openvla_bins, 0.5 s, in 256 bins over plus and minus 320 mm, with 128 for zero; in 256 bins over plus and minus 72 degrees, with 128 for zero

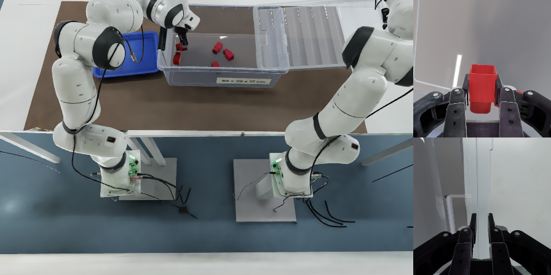R 796 -493 1086, 8 36 93, 100 -2 -8, 18. L -120 -476 1278, -1 35 94, 27 90 -34, 32. Camera 1070, 1 -36 -93

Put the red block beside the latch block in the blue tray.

128 128 128 128 128 128 0 127 119 76 128 129 132 0
